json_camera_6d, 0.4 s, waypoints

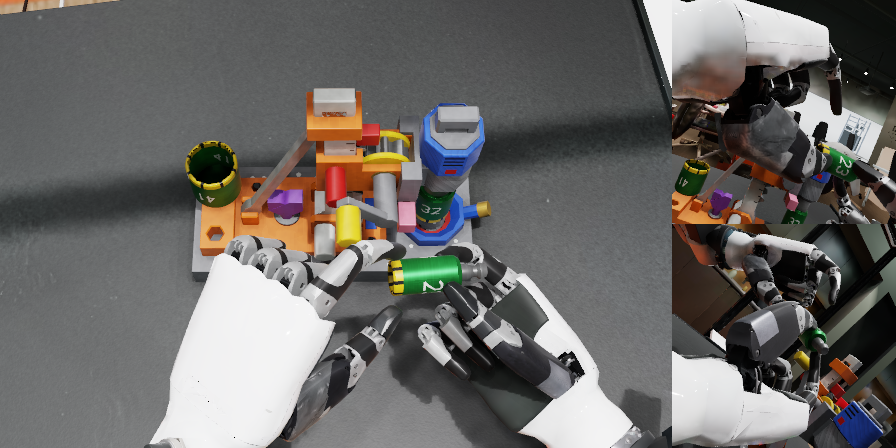R 71 31 612, -69 -50 -53, -13 -63 77, 22, tips 10 84 183, 0 122 182, -11 82 116, -28 85 117, -46 87 119. L 34 37 579, 77 -40 50, 0 78 63, 42, tips 6 -71 186, -4 -132 182, -16 -83 118, -33 -83 117, -51 -87 118. Camera 769, 0 -39 -92
{"right": {"position": [0.071, 0.031, 0.612], "rotation": [0.714, -0.595, -0.369, -0.128, -0.629, 0.767], "gripper": 0.022, "thumb": [0.010, 0.084, 0.183], "index": [0.000, 0.122, 0.182], "middle": [-0.011, 0.082, 0.116], "ring": [-0.028, 0.085, 0.117], "little": [-0.046, 0.087, 0.119]}, "left": {"position": [0.034, 0.037, 0.579], "rotation": [0.641, 0.482, -0.597, -0.003, 0.779, 0.627], "gripper": 0.042, "thumb": [0.006, -0.071, 0.186], "index": [-0.004, -0.132, 0.182], "middle": [-0.016, -0.083, 0.118], "ring": [-0.033, -0.083, 0.117], "little": [-0.051, -0.087, 0.118]}}

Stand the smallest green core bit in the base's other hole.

{"right": {"position": [0.071, 0.031, 0.612], "rotation": [0.714, -0.595, -0.369, -0.128, -0.629, 0.767], "gripper": 0.000, "thumb": [0.010, 0.084, 0.183], "index": [0.000, 0.122, 0.182], "middle": [-0.011, 0.082, 0.116], "ring": [-0.028, 0.085, 0.117], "little": [-0.046, 0.087, 0.119]}, "left": {"position": [0.045, 0.044, 0.580], "rotation": [0.629, 0.496, -0.598, -0.007, 0.773, 0.634], "gripper": 0.039, "thumb": [0.006, -0.071, 0.186], "index": [-0.004, -0.132, 0.182], "middle": [-0.016, -0.083, 0.118], "ring": [-0.033, -0.083, 0.117], "little": [-0.051, -0.087, 0.118]}}
